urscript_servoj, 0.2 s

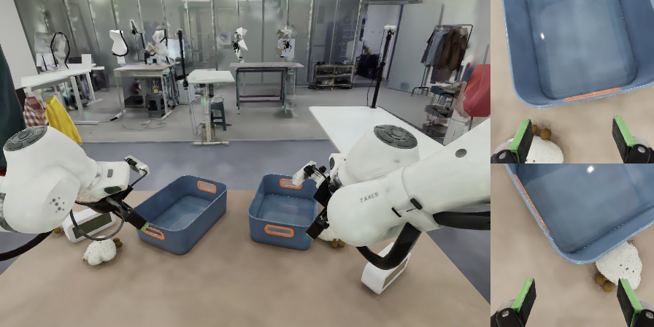R joints 21 -15 0 -154 1 167 -26, 485 -232 109, 44 16 -88, 69 -69 21, 82. L joints -26 -16 11 -155 -5 170 28, 500 262 115, 47 -21 -86, -56 -82 -11, 82. Camera -89 -43 568, 90 1 -44, 1 -100 -1
servoj([0.3645, -0.2653, 0.0007, -2.6873, 0.0132, 2.9096, -0.4609]) # right
rq_move(0) # right
servoj([-0.4573, -0.2872, 0.1911, -2.7042, -0.0901, 2.9634, 0.4809]) # left
rq_move(0) # left

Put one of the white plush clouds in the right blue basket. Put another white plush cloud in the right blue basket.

servoj([0.4088, -0.1693, -0.1150, -2.5244, 0.0347, 2.7003, -0.7208]) # right
servoj([-0.5848, -0.2826, 0.4468, -2.6201, -0.2237, 2.8377, 0.8108]) # left
